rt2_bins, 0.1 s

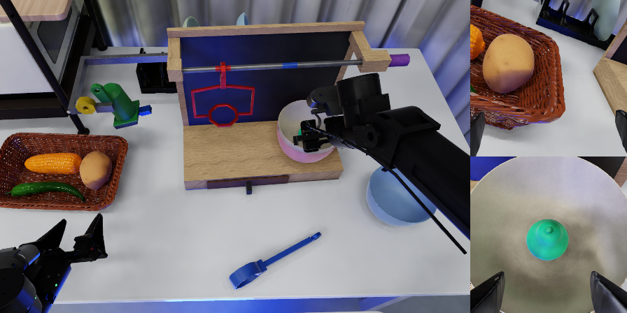R 403 -211 164, 60 10 -79, 17 -99 0, 56. L 234 272 105, 96 -16 -24, -5 -91 41, 88. Camera -4 -4 699, 55 -4 -84, -3 -100 3

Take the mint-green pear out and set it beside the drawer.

0 131 129 125 128 128 128 91 128 128 128 128 128 128 0
